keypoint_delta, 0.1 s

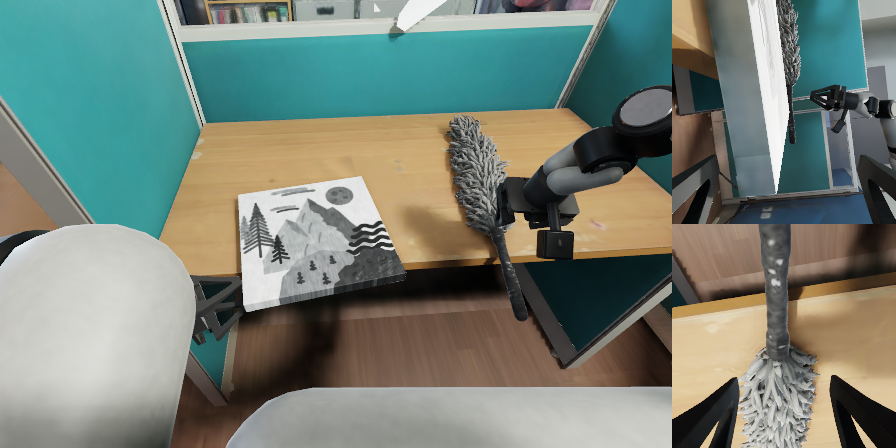R 324 433 420, 1 96 26, -100 -1 8, 59. L -172 500 311, 86 1 51, 8 -99 -11, 90. Base. Camera 534, 0 72 69, 100 0 0

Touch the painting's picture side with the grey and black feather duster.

R500500500504500500496500501 L501501498499494500500503500
